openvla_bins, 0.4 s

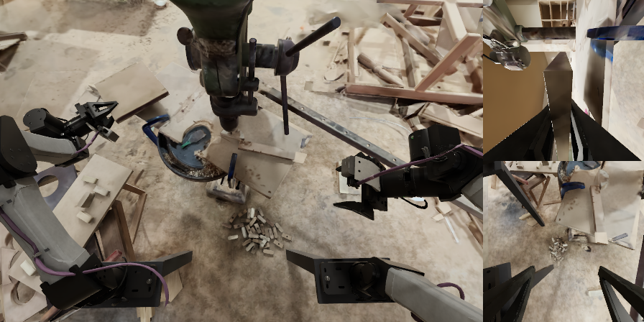R 248 64 493, -61 16 78, 24 -90 37, 88. L -412 -178 646, 79 -57 22, 0 35 94, 18. Camera 612, 1 -35 -94

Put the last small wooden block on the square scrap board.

128 128 128 128 128 128 253 128 130 133 128 128 128 0
